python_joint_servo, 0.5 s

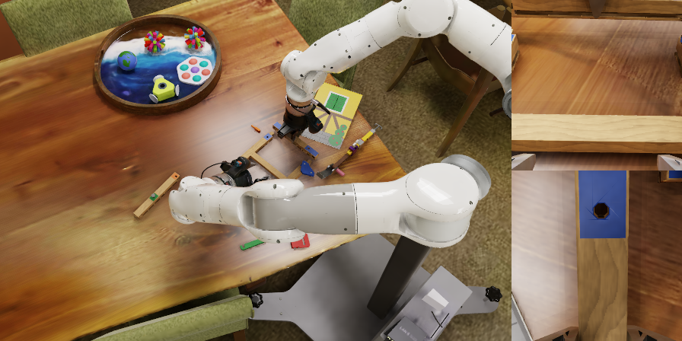R joints 16 -99 -55 -64 17 -33 43, 454 37 37, 0 0 -100, -2 100 0, 19. L joints 11 -48 46 -44 -86 -40 -70, 449 195 33, 1 -85 -53, -100 -2 1, 56. Camera -33 693 1204, 36 -36 -86, -71 -70 0
right.servo_j([0.271, -1.720, -0.952, -1.125, 0.290, -0.572, 0.748])
right.gripper.move(0.019)
left.servo_j([0.199, -0.834, 0.808, -0.774, -1.497, -0.692, -1.220])
left.gripper.move(0.056)

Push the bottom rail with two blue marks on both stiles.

right.servo_j([0.235, -1.707, -0.925, -1.104, 0.264, -0.563, 0.769])
right.gripper.move(0.000)
left.servo_j([0.214, -0.849, 0.807, -0.767, -1.496, -0.699, -1.203])
